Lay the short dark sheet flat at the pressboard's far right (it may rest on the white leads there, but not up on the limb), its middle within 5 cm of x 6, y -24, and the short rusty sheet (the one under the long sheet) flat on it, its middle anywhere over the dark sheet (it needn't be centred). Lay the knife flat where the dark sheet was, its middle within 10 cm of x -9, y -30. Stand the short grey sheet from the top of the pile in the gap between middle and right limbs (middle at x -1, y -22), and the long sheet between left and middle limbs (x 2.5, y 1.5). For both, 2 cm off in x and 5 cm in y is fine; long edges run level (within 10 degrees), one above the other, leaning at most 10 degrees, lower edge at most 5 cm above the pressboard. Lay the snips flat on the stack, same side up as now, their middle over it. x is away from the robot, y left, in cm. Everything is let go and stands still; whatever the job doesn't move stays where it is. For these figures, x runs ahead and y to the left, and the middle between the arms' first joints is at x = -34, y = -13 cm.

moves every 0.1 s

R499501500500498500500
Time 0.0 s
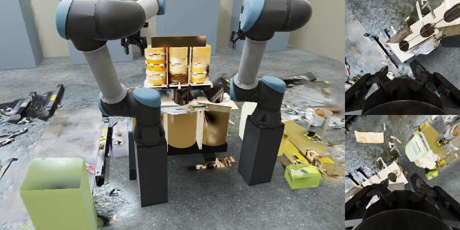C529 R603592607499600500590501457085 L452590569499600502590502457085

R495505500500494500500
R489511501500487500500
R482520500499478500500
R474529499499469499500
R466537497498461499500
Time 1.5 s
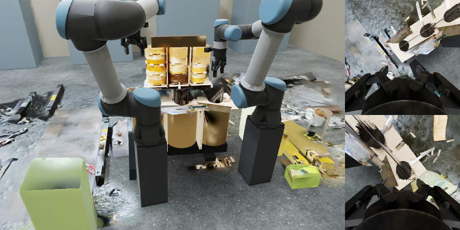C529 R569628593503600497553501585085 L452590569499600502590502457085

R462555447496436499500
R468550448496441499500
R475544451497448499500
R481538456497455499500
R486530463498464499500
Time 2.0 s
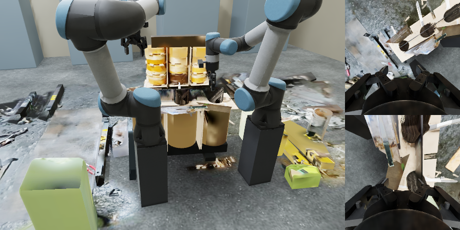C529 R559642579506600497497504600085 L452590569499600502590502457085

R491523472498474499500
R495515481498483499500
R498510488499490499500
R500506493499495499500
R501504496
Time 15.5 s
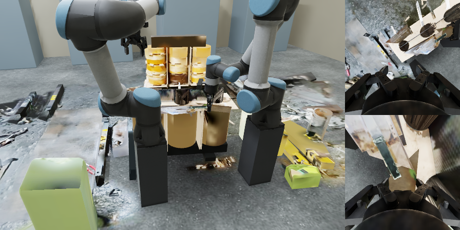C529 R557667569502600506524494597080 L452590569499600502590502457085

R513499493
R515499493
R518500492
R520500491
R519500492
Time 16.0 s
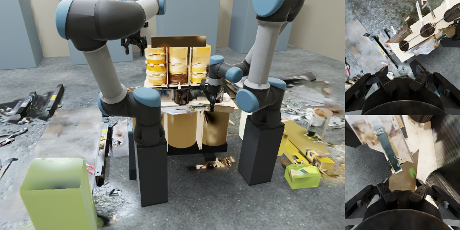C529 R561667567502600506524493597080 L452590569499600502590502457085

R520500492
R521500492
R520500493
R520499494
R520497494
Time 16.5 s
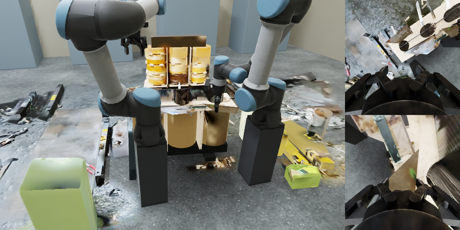C529 R567667565502600506524493597080 L452590569499600502590502457085

R517488495
R514480495
R508459501500492498490
R502440505501484495490
R497424511501477492490
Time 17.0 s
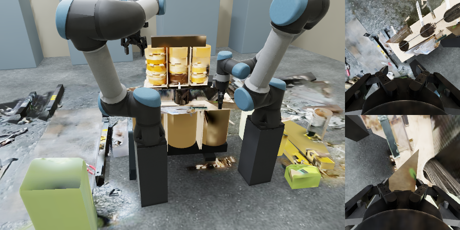C529 R571658565503600506518493598080 L452590569499600502590502457085

R494413514502472490490
R495430511502477492490
R497450507501484494490
R498470503501491497490
R499484502501495498490
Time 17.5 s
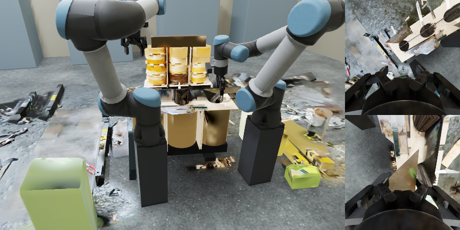C529 R569640568509599509497491600080 L452590569499600502590502457085

R500492501
R500496501
hold
hold
hold
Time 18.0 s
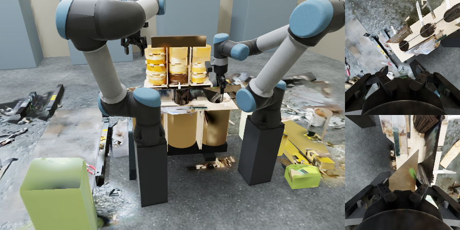C529 R569638568510599510495490599080 L452590569499600502590502457085

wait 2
R497500505
R489496519
R477493540499499500490
R464492564500498499490
R451495586500496499490
R442503603500496498490
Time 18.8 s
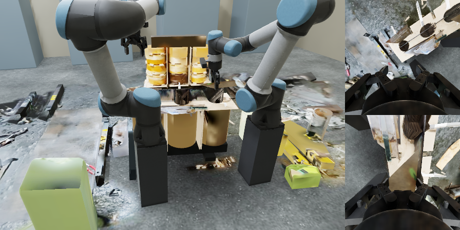C529 R562636581510599510493490599080 L452590569499600502590502457085

R438514611500495498490
R452516588500496499490
R455524584500497499490
R462527573500497499490
R469526559
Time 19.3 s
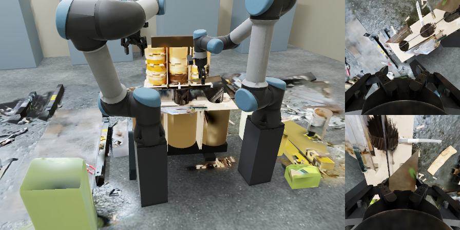C529 R546641608511599511489490599080 L452590569499600502590502457085

R479520542
R487514526
R494508514
R497505507
R499503503
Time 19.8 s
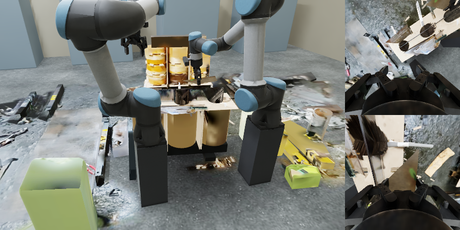C529 R542645617511599511488490599080 L452590569499600502590502457085

R500502502
hold
hold
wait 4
R500505499
R500510499
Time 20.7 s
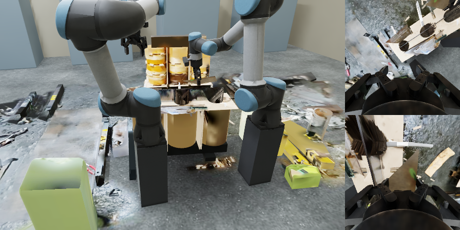C529 R542645617511599511488490599080 L452590569499600502590502457085

R500515499
R500519499
R501521499
R501522498
R501522498
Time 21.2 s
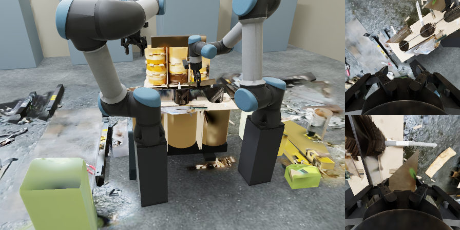C529 R542650617511599511488490599080 L452590569499600502590502457085

R501522498
R501523498
R501523498
R501523498
R501523498
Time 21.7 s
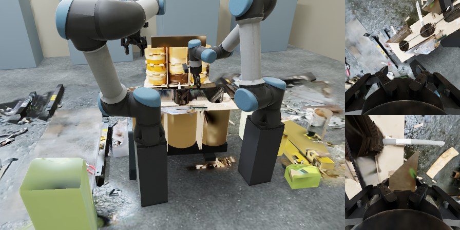C529 R542656617511599511488490599080 L452590569499600502590502457085

R501523498
R501523498
R501520498
R501517498
R501513498
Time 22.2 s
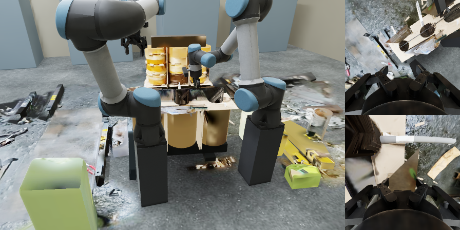C529 R542662617511599511488490599080 L452590569499600502590502457085

R501510498
R501507498
R501505498
R501504498499500499514
R501503498499500499505
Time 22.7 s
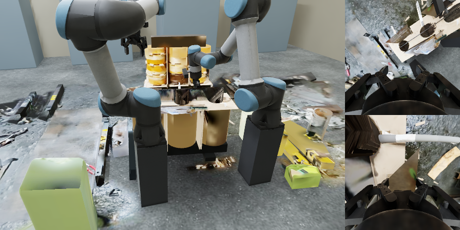C529 R542664617511599511488490599080 L452590569499600502590502457085

R501502498499500500505
R500501499500500500505
R500497500500500500505
R499494500
R499488501
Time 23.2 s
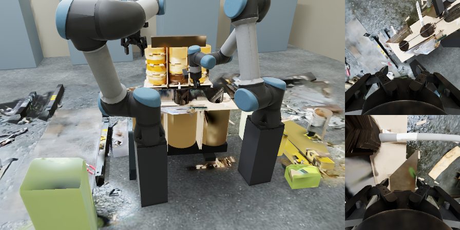C529 R542664617512599510488491599085 L452590569499600502590502457085

R499482502
R498460498499499503460
R497440493497499505460
R496422488495499507460
R495411485493499508490
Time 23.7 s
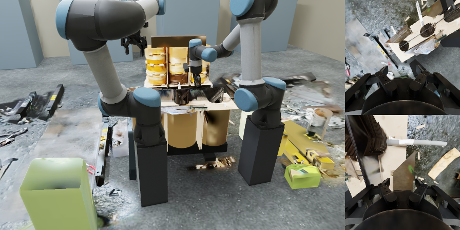C529 R542653615509599508488494599069 L452590569499600502590502457085

R496428488494499507463
R496425487494499507479
R497422486494499508494
R497437489496499506495
R498453492497499505500
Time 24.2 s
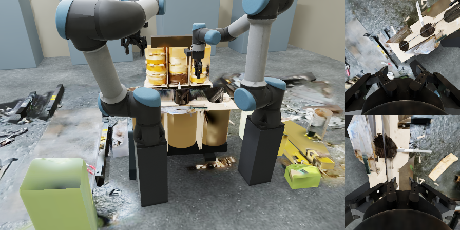C529 R541631611502600501487500599040 L452590569499600502590502457085

R498470496499500503500
R499483498
R499490500
R499493501
R499495501
